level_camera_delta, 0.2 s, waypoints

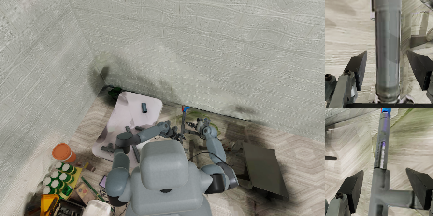R 204 1493 705, -40 71 57, 84 54 -9, 59. L 136 1537 575, 57 82 -1, 82 -57 -1, 54. Camera 1359, -2 86 50, 100 2 0

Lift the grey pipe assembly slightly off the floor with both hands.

R494510507496505505501 L499500500500500500499
